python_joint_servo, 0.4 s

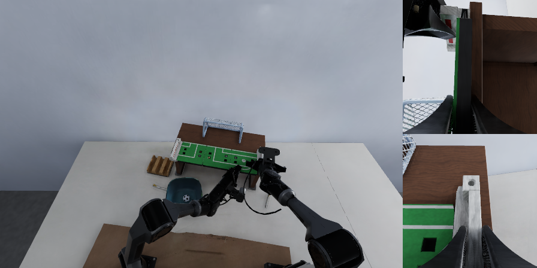R joints 21 86 -55 -66 26 80, 421 -225 247, 81 -10 -58, -12 -99 1, 12. L joints -47 113 -61 -24 -50 106, 381 -113 222, 81 -58 0, 0 0 -100, 14. Camera -93 33 987, 66 4 -75, 7 -100 1
right.servo_j([0.374, 1.495, -0.956, -1.145, 0.447, 1.404])
right.gripper.move(0.012)
left.servo_j([-0.817, 1.977, -1.058, -0.419, -0.879, 1.847])
left.gripper.move(0.014)

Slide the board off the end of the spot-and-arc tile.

right.servo_j([0.273, 1.668, -1.171, -1.016, 0.381, 1.227])
right.gripper.move(0.000)
left.servo_j([-0.825, 1.967, -1.051, -0.425, -0.871, 1.853])
left.gripper.move(0.000)
